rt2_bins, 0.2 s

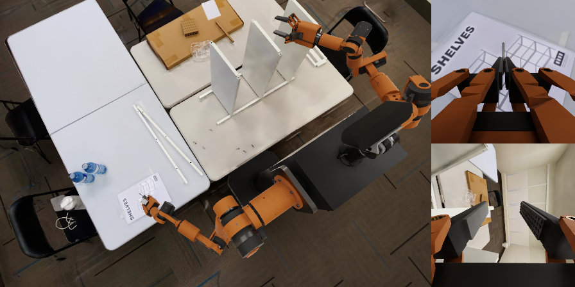R 588 -253 611, 91 27 -31, 34 -8 94, 54. L 346 751 38, 56 26 -79, 42 -91 0, 3. Camera 106 378 1400, 21 -13 -97, -54 -84 0

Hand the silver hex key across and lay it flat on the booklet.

0 136 125 130 117 115 131 59 128 130 125 128 128 128 255
